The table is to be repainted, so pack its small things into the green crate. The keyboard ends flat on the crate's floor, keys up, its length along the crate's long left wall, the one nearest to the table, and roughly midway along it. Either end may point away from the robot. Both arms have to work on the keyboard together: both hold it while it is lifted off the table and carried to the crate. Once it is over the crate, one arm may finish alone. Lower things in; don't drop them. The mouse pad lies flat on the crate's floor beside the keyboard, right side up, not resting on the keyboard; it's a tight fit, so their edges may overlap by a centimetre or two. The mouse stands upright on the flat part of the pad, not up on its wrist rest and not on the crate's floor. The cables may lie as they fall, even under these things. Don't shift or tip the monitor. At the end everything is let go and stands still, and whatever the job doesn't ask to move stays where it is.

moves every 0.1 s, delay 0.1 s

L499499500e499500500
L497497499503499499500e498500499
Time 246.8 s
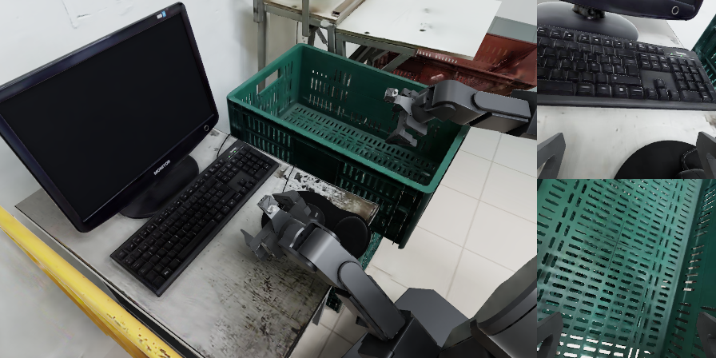C549 R582652432461581543529466590099e678627420 L494653360439536570565472571099e567679278

L494494499507498497500e495500498
L491491499511498496500e493499497
L487488497513497496500e489499496
L482487495514496495500e484498494
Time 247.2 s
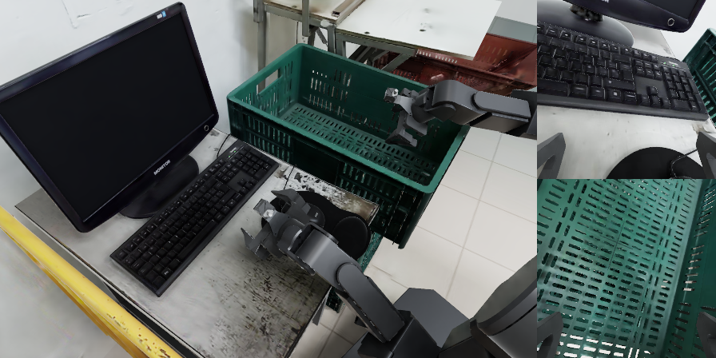C549 R582652432461581543529466590099e678627420 L493650360440530574561457567099e565679277

L478485493516495494500e481498495
L475484492517494492500e480497495
L474487491517494490500e479497495
L474489490516493489500e478496494
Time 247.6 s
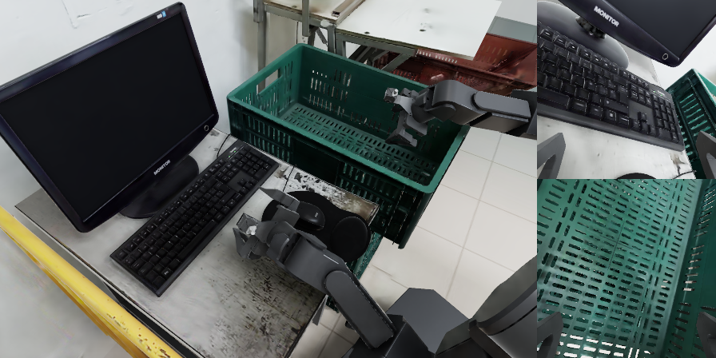C549 R582652432461581543529466590099e678627420 L487645358439518577548432555099e560678275

L473494489515493488500e478495494
L474496490514494487500e478495494
L474501490512493485500e477494494
L476502491511493484500e476494494
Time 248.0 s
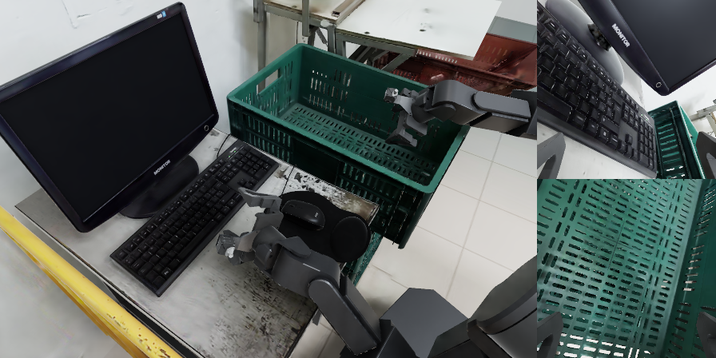C549 R582652432461581543529466590099e678627420 L479644355436516576526412540099e554677272

L479504492509495485500e478493494
L481505492507495485500e479493494
L483508493505495485500e479493495
L486506495503497487500e480493495
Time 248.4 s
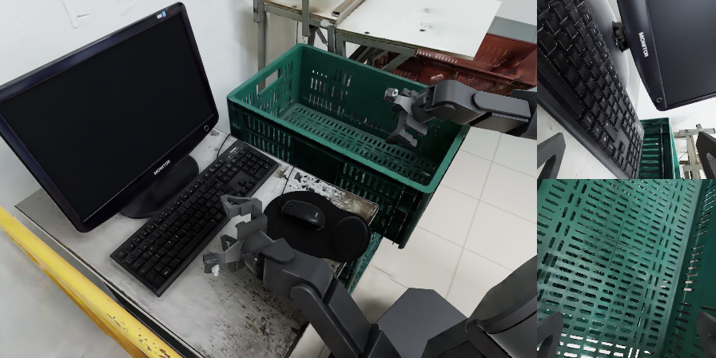C549 R582652432461581543529466590099e678627420 L475648353437522575501404529099e547675269

L488506495502498488500e482493496
L489505495501498489500e484494496
L491505496501498491500e485494496
L492503497500499493500e487495497
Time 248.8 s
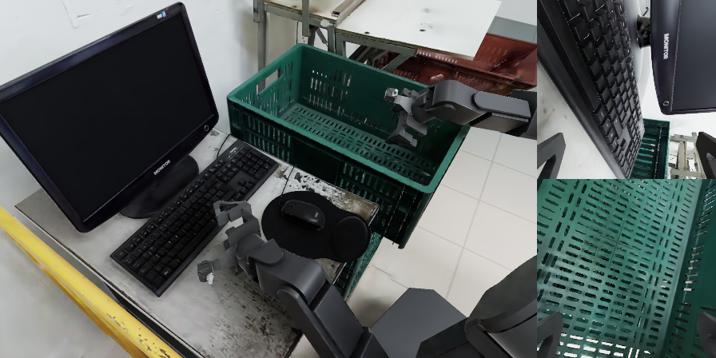C549 R582652432461581543529466590099e678627420 L475651353441530575485405527099e543673268

L493503496499499495500e490496498
L492499497500499497500e492497499
L492498497e494497500
L492497498
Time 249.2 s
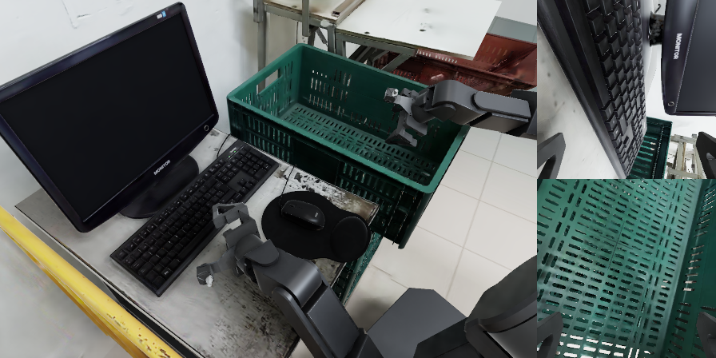C549 R582652432461581543529466590099e678627420 L475653353444535575479406527099e540672267

L492497498
L493497498
L494498498
L497500499
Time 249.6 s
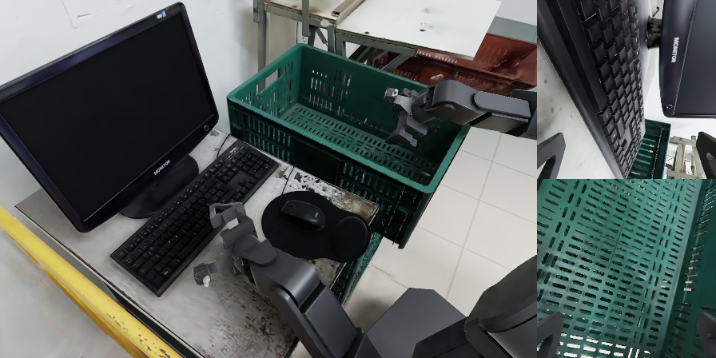C549 R582652432461581543529466590099e678627420 L473652352443534575479406527099e540672267

hold
hold
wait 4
R490489497502497500500 L494504504
R481477494504494501500 L488509508
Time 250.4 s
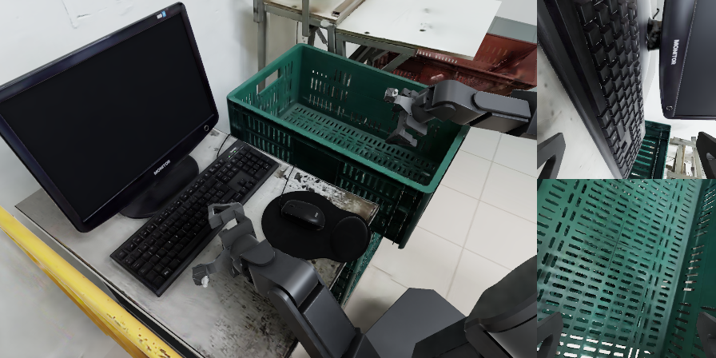C549 R582652431462582543528466590099e676627420 L472652352443534575479406527099e539672267

R478475495504494503500 L489510508
R478475494505493502500e482479514 L492509507
R478476491505492500500e480474516 L493505508
R481474494505493501500 L494503507
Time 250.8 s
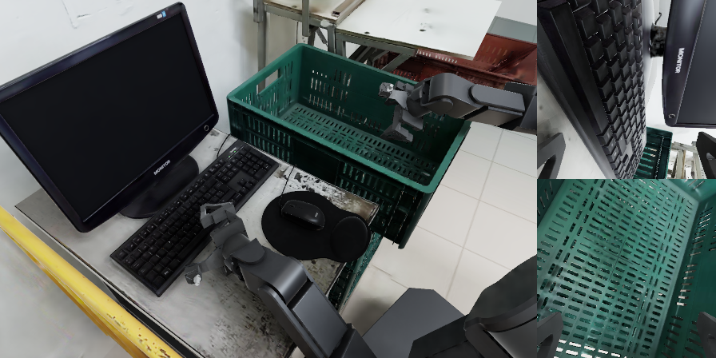C549 R573643429457579544519460590099e670623424 L468655355443534574478406526099e537671269

R479476492504494502500 L496502505
R475479487504492501500 L499502504
R474479487505492502500e476477511 L500501504
R474477490505494502500e475471512 L499500504
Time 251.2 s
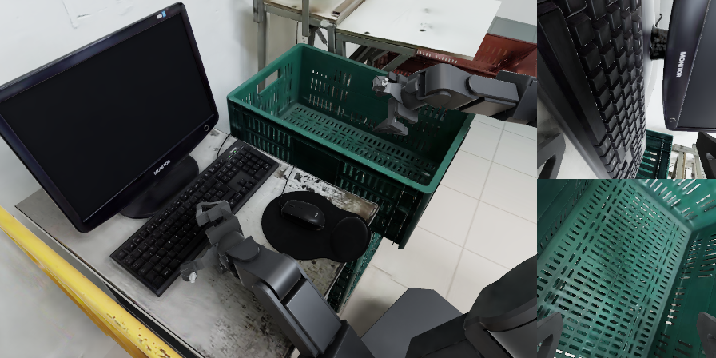C549 R564634425450575543513457589099e662617427 L466655356443535574478406527099e536671270

R474481488506493500500 L499501503
R473483486504494501500 L499501503
R481491489502496500500e479482505 L500501503
R484491494503497500500e484476506 L499501503
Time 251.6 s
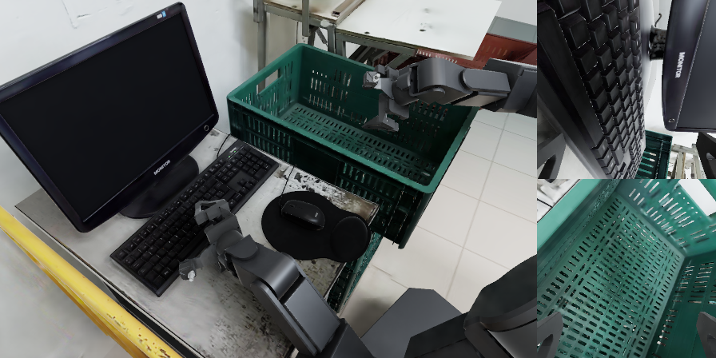C549 R555629420446572543506452588099e653610430 L466655356443535574478406526099e535671270

R487490496504497499500 L499502503
R486491496503497501500 L500502503
R486494493501497501500 L500502503
R488495495501498500500e487479503 L500502503
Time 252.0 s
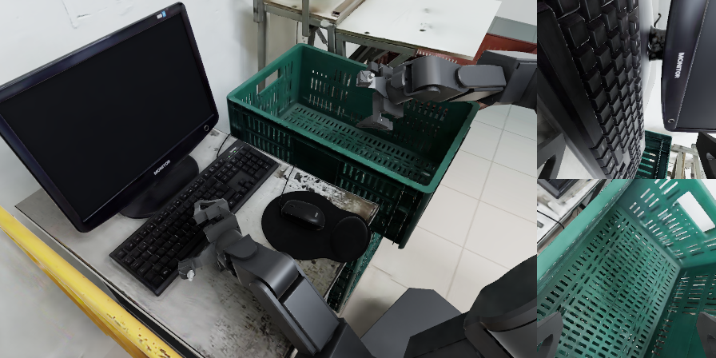C549 R551626418444571544503449586099e648604432 L465655356443534574478406526099e535671270

R490494497e489474504 L499502503
R493492499504499499500 L499502503
R493496497502498500500 L499502503
R492497495 L499502503
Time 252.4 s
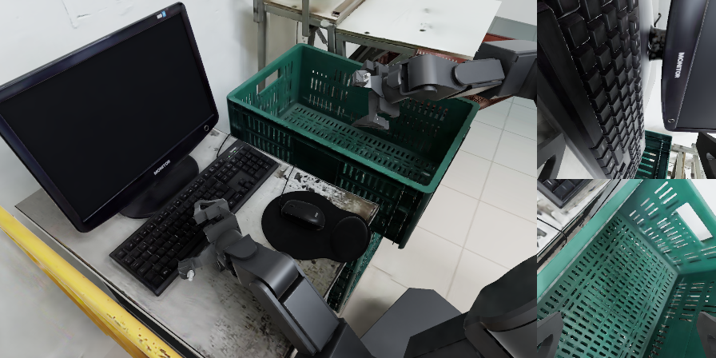C549 R549624417444570544501448585099e645598432 L465655356443534575478406526099e535671270

R492495497e491481501 L499502503
R493495499e493481501 L499502503
R497495501 L499502503
R498499500 L499502503
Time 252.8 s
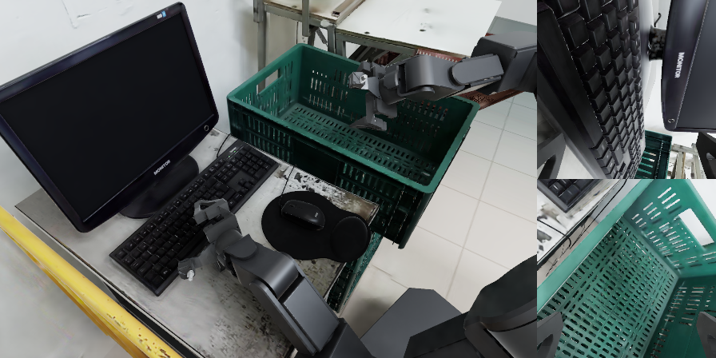C549 R547623416443570544500447585099e643594433 L465655356443534575478406526099e535671270

L499502504
L499502503
R498500500 L499502504
L499502503
L499502504
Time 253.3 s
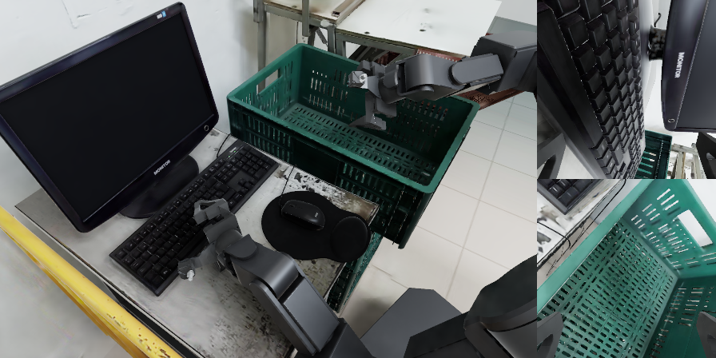C549 R547623416443570544500447585099e642594433 L465655356443534575478406526099e535670270

L499502504
L499502504
L499502503
L499502504
L499502504
R486501495502495500500 L499501504
R471503491504491500500 L499500504
R464505489505490500500 L498498504
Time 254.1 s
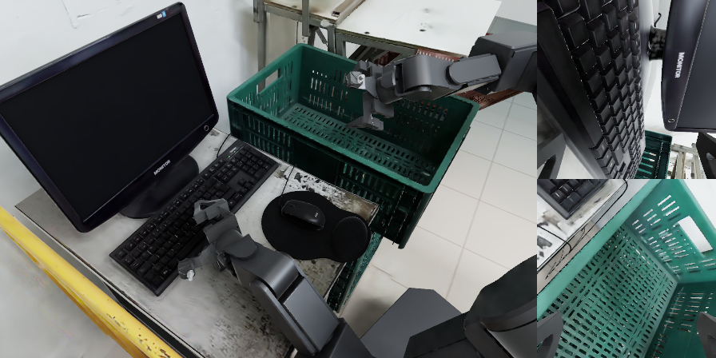C549 R543623415441569542497446584099e640594432 L465655356443535575478406527099e535670270

R464504491506491500500 L499497504
R465502493506491500500e472486495 L499496504
R465502493505491499500e471486494 L499495504
R466502494506491499500 L499493503
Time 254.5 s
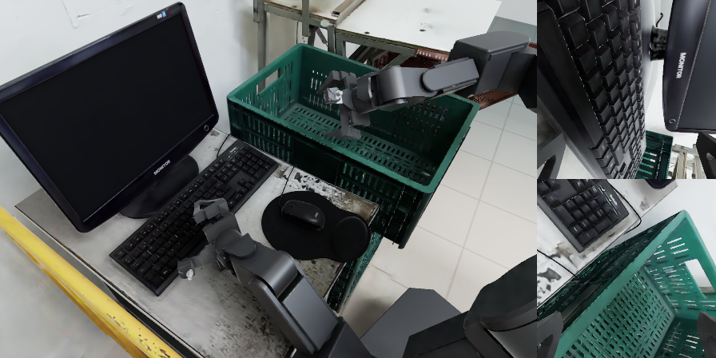C549 R527626409434565537483439578099e627593430 L465655357443536574477407527099e534670271

R465504494505492500500 L499492503
R465505493506492499500 L499491503
R465503493506491499500 L499490503
R466502493506492500500 L499489503
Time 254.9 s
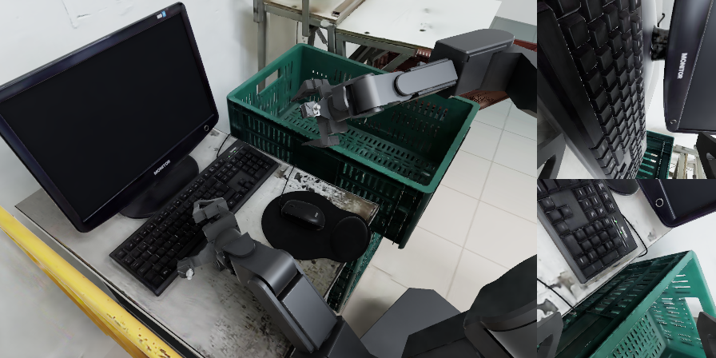C549 R514628404430564531473435571099e618591427 L465655357444537574476407528099e534670271

R472504496505494500500 L499488503501500503500
R481504498503496499500 L499488503501500503500
R486503499503496500500 L499488503502500503500
R487502498504496500500 L499487503502500503500
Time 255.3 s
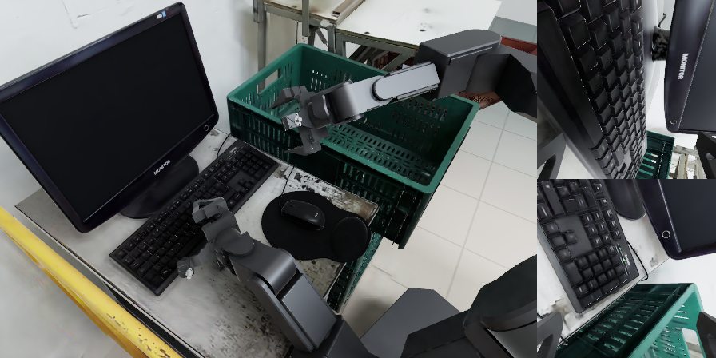C549 R504630401426562527466432565099e609590423 L465655357444537574475407528099e534670271

R488503496503497500500 L499487503502500503500
R490502496503497500500 L499487504501500503500
R493502498502497500500 L499487504502501503500
R494502500 L499487503502501503500
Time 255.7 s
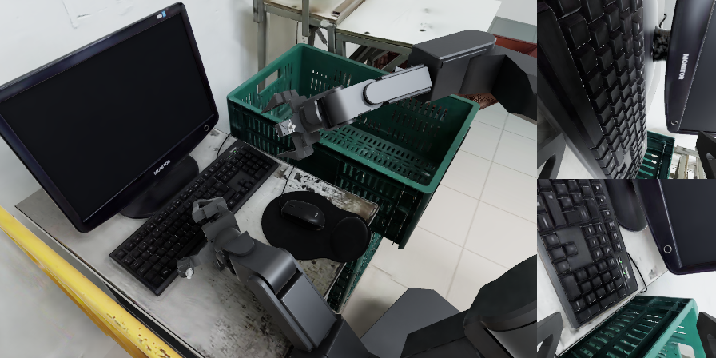C549 R500631399425561525463430562099e606589421 L465655357444538573475408529099e533670272

R493500499502498500500 L498486503502500504500
R493501497503498500500 L499487503502500504500
R494501498503498500500 L499487503502500503500
R496500499 L499487503502500503500
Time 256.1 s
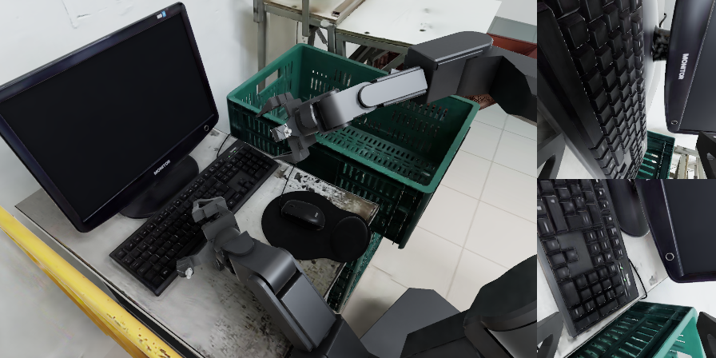C549 R498633398424561524462429559099e604590420 L465655357444538574475408529100e533670272

R498499502 L499487503502500503500
R499497502 L499486503502500503500
R500497501 L499486503502500503500
R500497501 L499486503502500503500
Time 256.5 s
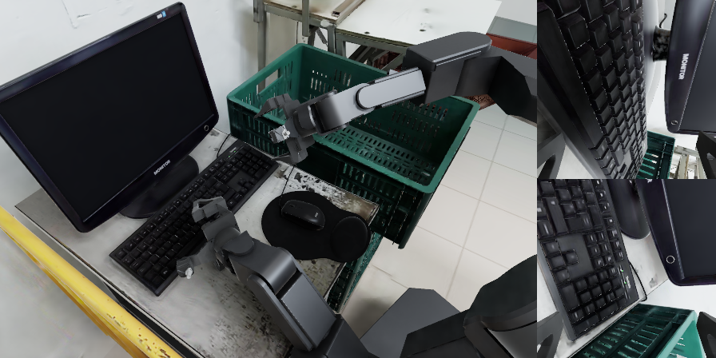C549 R497633398424561524461429559099e603589420 L465655357444538573475408529100e533670272

R500497501 L499486503502500504500
R500498500 L499486503502501504500
L499486503502500503500
L499487503502500503500
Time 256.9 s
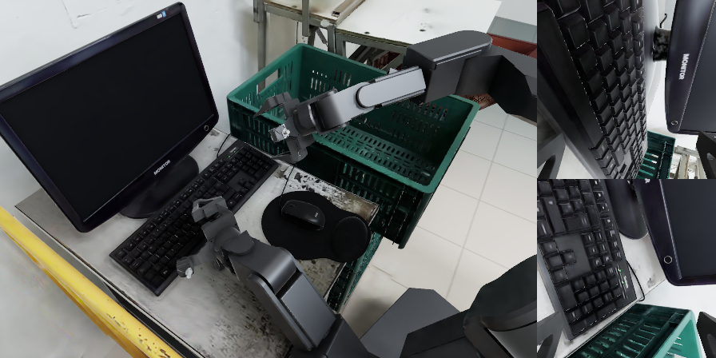C549 R497632398424561524461428558099e603589420 L465655357444538573475408529100e533670272

L499486503502500503500
L500487503502501503500
L500487503503501504500
L499487503502500504500
L500488503502500503500
L500488503502501503500
L500487503502501503500
R491508492502495500500 L500486503502500503500
R481516483504491500500 L499484503502500503500
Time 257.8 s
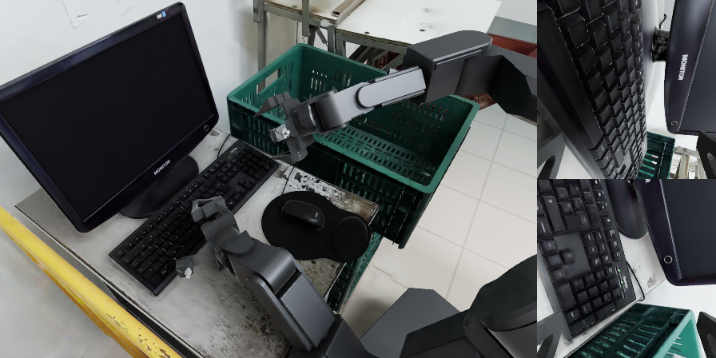C549 R496632397424560523461428557099e602589419 L465654357444538573475408529100e533669272

R481519484503493499500 L500484504503501503500
R484522484503493498500 L500482504503501504500
R485527485504493499500 L500482504503500504500
R488525487503494499500 L500481504503501504500
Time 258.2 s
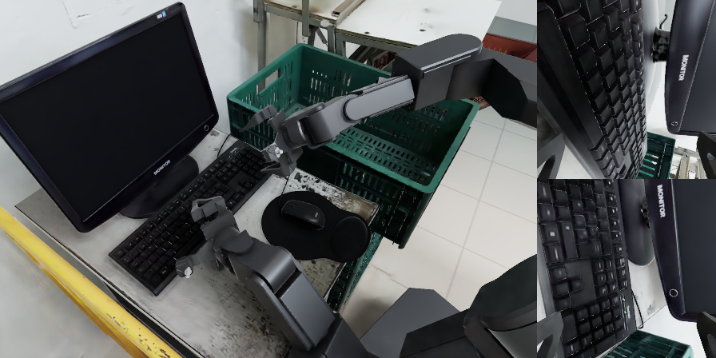C549 R488638390420558517454423544099e595590414 L465654357444539573475408529100e532669272

R489530483501494498500 L500479505503501504500
R489532487502494498500 L500478505503501504500
R492527492501497498500 L499478504503501504500
R495525495500499498500 L499478504503501504500
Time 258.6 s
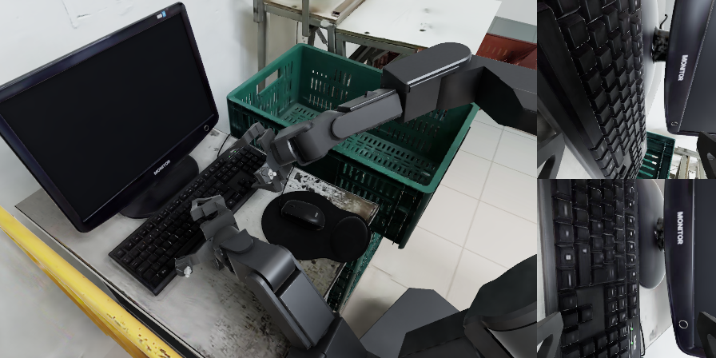C549 R483646383419558512449422537099e589592409 L464654357444539573474408530100e532669272

R495523498500499499500 L499478504503500504500
R496524497 L499478504503500505500
R498523496499500498500 L499478504503501505500
R498519497 L499479505503501504500
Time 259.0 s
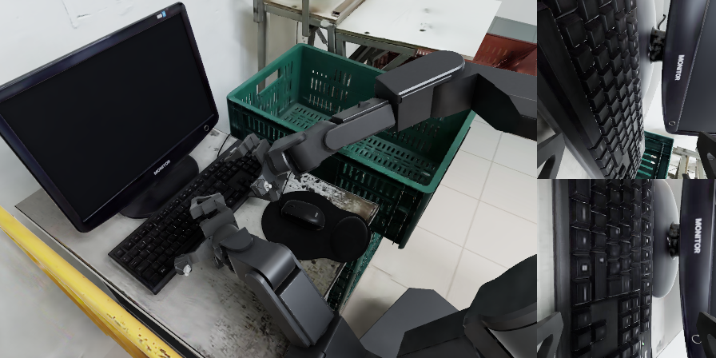C549 R481651382419558511448422535099e586595407 L464653357444539573475408530100e531669273

R498517500499500499500 L498479504503500504500
R499517499e499515497 L499480504503500504500
R500517499e500516497 L499480504503500504500
R501514498 L499480504503501504500
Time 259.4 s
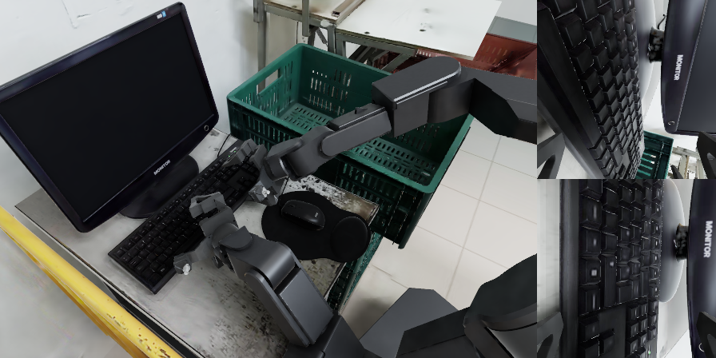C549 R480656382420558511448422534099e585597405 L464652357444540573474408530100e531669273

R500507498 L499479505504501505500
R500503499 L499478505503501505500
R500504499 L499477505503500504500
R500504498 L498475504503500504500
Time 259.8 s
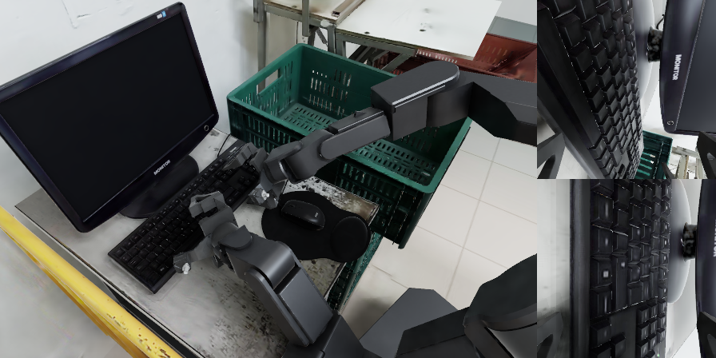C549 R480656382420559511448422534099e585599405 L464651357444540573474408530100e530668273

R500504498 L498477504504500505500
R501504498 L499482504504501504500
R501504499 L499485504503501503500
L499486504503501503500
